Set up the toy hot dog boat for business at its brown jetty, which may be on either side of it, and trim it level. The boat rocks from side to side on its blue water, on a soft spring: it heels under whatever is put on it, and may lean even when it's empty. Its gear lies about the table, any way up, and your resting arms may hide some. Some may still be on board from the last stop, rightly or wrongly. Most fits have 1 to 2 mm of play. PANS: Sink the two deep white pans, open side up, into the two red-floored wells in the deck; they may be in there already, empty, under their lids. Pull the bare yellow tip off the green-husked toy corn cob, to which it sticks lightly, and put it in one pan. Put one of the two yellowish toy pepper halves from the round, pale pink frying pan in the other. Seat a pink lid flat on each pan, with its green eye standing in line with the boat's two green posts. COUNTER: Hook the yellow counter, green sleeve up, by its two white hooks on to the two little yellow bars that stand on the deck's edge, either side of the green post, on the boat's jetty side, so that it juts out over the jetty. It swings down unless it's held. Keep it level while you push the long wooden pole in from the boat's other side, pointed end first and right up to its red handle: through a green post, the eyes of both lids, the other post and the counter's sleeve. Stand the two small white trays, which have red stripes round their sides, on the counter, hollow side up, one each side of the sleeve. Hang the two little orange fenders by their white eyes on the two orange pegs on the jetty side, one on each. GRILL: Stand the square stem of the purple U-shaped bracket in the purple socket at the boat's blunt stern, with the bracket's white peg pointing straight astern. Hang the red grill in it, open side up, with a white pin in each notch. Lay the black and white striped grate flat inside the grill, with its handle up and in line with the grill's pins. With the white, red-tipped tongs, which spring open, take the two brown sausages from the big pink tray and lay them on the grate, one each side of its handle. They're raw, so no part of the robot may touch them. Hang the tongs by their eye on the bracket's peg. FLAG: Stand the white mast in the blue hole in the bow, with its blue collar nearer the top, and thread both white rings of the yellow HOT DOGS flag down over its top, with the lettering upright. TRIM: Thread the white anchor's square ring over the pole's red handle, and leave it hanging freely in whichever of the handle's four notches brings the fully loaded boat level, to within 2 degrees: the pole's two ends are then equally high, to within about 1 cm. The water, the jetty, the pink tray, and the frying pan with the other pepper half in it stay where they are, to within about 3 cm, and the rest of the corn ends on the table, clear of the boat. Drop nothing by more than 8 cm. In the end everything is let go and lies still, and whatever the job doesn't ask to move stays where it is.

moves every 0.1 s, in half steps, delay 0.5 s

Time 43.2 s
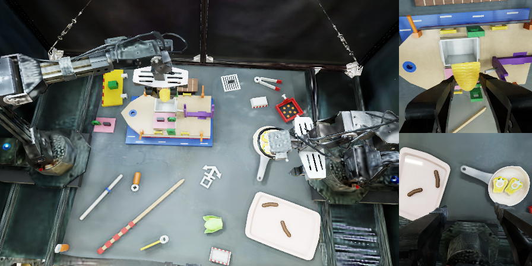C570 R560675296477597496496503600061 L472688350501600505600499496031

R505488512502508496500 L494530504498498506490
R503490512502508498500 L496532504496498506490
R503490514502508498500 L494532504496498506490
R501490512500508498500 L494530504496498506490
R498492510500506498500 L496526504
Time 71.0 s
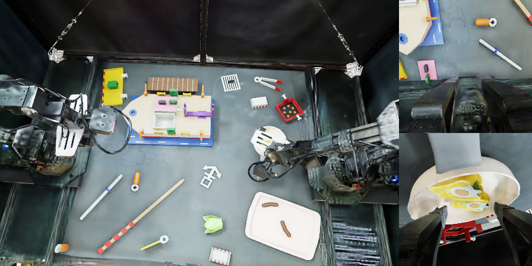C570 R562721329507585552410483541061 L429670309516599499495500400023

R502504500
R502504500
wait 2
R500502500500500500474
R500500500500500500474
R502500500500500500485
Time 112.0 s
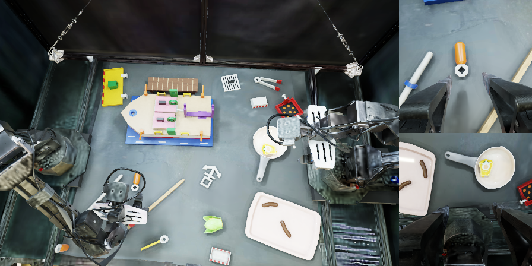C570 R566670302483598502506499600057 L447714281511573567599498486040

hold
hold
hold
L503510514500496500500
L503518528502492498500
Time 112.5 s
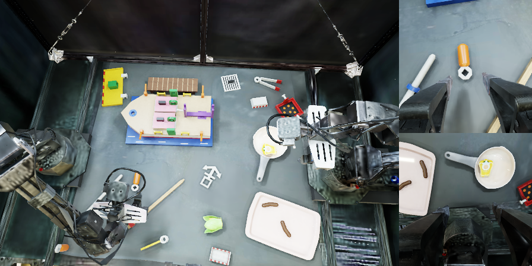C570 R566670302483598502506499600057 L446716282510572569599501485040

L506526534500492498500
L505526532500494498500
L505520524
L505518518
L505516516
L503514518
L503514516
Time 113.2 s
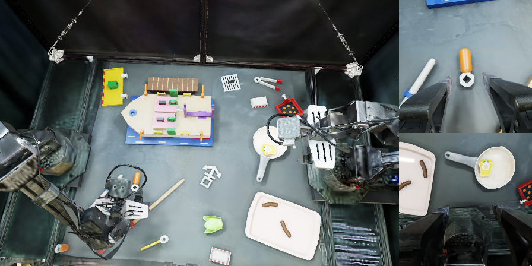C570 R566670302483598502506499600057 L446719286508571570599500488040

L503512516
L501514512
L500514508500502502500
L502510506
L502504504
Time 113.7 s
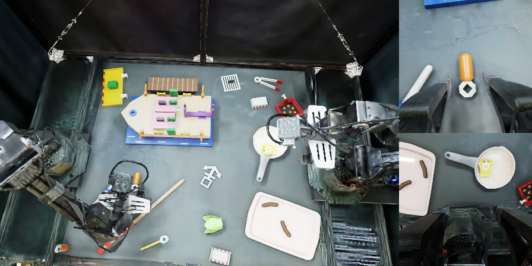C570 R566670302483598502506499600057 L446722289508571570599500488040

L500502504
L502502504
L502502504
L500502504
hold
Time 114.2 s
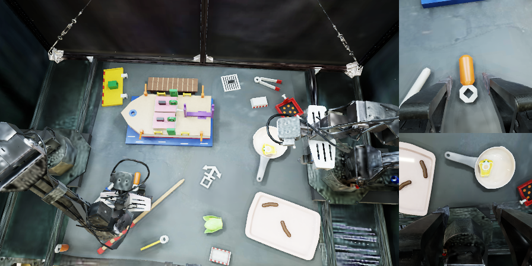C570 R566670302483598502506499600057 L447724291509571570599500487040

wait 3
L500500500500500500468
L502500500500500498468
L502500500500500498481
L500498500500500500491
L500500500500498500491
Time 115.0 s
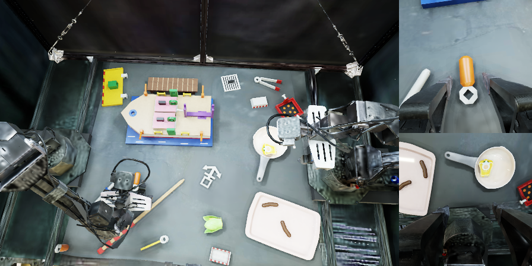C570 R566670302483598502506499600057 L447725291509571569599501487040

L500500500500498500491
hold
hold
hold
hold
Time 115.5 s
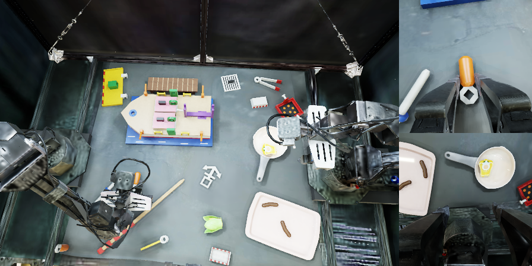C570 R566670302483598502506499600057 L447725291508571570599501487018

hold
L502466496498500498490
L504430492
L484396491
L461382490498502496490
L440380493
L428384499
L441404519495498512490
L454422536489490525490
L476450545483484533490
L494470542478482533490
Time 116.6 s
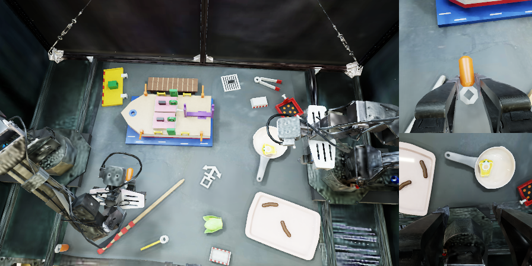C570 R566670302483598502506499600057 L441705291508571570599500489018

L508488540473482531490
L516496539473484529490
L522500541469486525490
L524502545467486524490
L526504549463486520490
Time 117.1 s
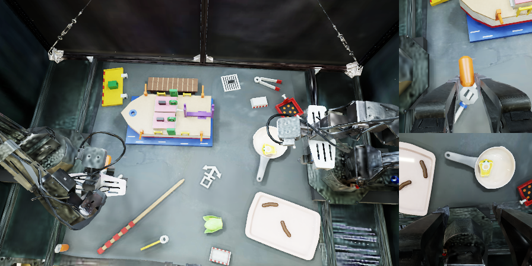C570 R566670302483598502506499600057 L431691298492575565598516493018

L528502551461484516490
L529502555460486510490
L527502559460486506490
L525500565458488500490
L525500571458488496490
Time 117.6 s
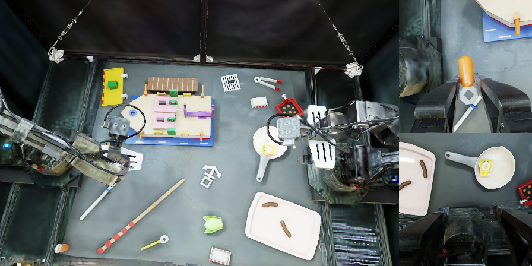C570 R566670302483598502506499600057 L433690308466583545592539498018

L522496577459488490490
L518496579461488486490
L517496557475490487490
L513496557479492483490
L511494564477494479490
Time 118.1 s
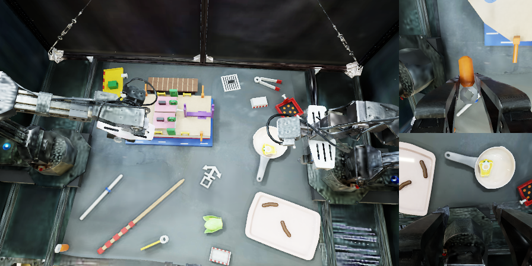C570 R566670302483598502506499600057 L437691321455588513588546493018

L509494564479492481490
L501494572483492479490
L499492572483494475490
L497492572485494475490
L494492578489492472490
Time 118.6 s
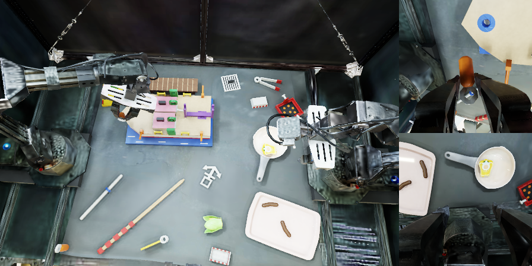C570 R566670302483598502506499600057 L438691336461591487592537488018

L494492580491494470490
L492492584493492468490
L499492560497494478490
L517504557499496482490
L537514560501500482490
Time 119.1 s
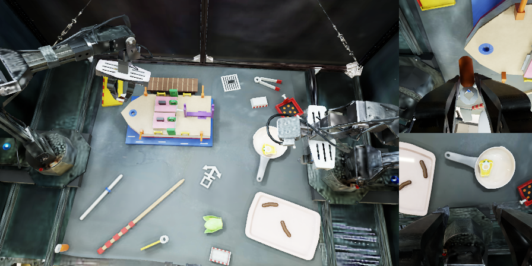C570 R566670302483598502506499600057 L436690351476592470597521488018

L543522570501498482490
L555526562503498486490
L564528543504500492490
L561524525504502494490
L557518515504502494490
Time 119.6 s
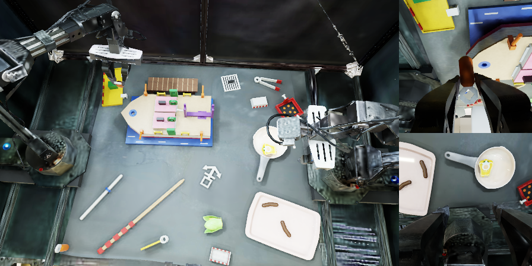C570 R566670302483598502506499600057 L435691365492593463599505491018

L551516514504502496490
L545512512
L539506510506500496490
L533504511506500496490
L528504509504500496490
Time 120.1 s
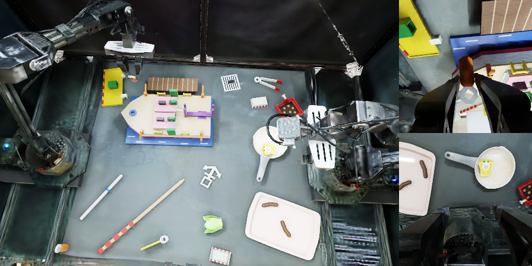C570 R566670302483598502506499600057 L444699374497592462600500492018

L526506509
L526504509504498496490
L526504507504498496490
L526502507
L522498507506500496490
